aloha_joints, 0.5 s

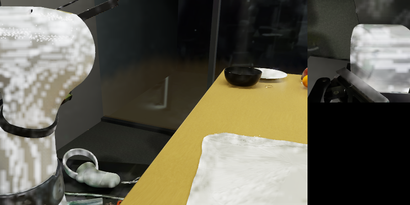R joints 99 6 32 -162 83 175 -120, 293 195 -22, 7 26 -96, -98 22 -1, 84. Camera -327 -229 344, 93 5 -35, 5 -100 0
[1.729, 0.102, 0.554, -2.831, 1.455, 3.047, -2.099, 0.96]

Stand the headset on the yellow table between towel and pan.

[1.686, -0.232, 0.492, -2.973, 1.337, 2.792, -2.013, 0.50]
